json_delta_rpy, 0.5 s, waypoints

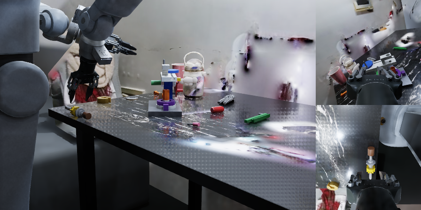R 245 70 63, 0 51 -86, -100 0 0, 55. L 467 56 222, 85 -41 -33, -52 -76 -39, 36. Camera -278 -1018 304, 61 76 -22, 78 -62 0

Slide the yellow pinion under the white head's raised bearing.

{"right": {"position": {"x": -0.9, "y": 23.8, "z": -41.4}, "rotation": {"roll": -0.9, "pitch": -0.1, "yaw": 0.6}, "grip": 0.55}, "left": {"position": {"x": 0.0, "y": 0.1, "z": -0.1}, "grip": 0.36}}
